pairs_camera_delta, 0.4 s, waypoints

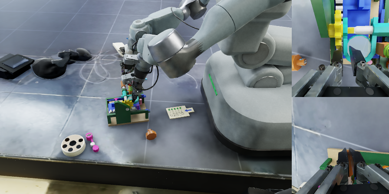R -125 -92 1270, -32 75 58, 93 13 34, 6. L -62 15 1133, -25 76 60, -18 -65 74, 12. Camera 873, 0 -76 -65

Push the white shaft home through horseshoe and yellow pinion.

R: position x=+2 y=+7 z=-7 rotation rx=+0.0 ry=+0.1 rz=-0.5 grip=-1 | L: position x=+0 y=+0 z=+0 rotation rx=-0.1 ry=+0.0 rz=+0.6 grip=-1
